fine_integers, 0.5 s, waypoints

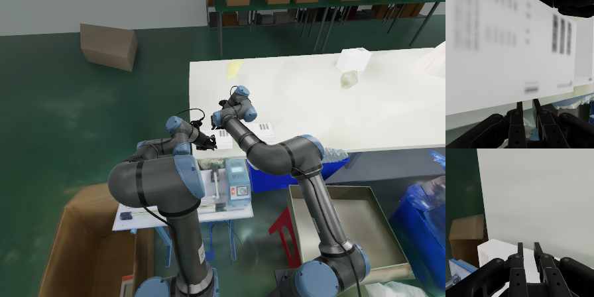R 831 24 101, 1 54 -84, 0 -84 -54, 17. L 682 33 102, 19 -58 -79, 1 -81 59, 16. Camera -96 35 940, 67 -4 -74, -8 -100 -2
83119,2423,10123,-25740,20,-164,1705,68190,3303,10156,24996,930,2416,1551

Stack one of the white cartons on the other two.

83024,2603,16618,-25692,-16,-144,1620,68442,3247,16682,24984,879,2548,1627
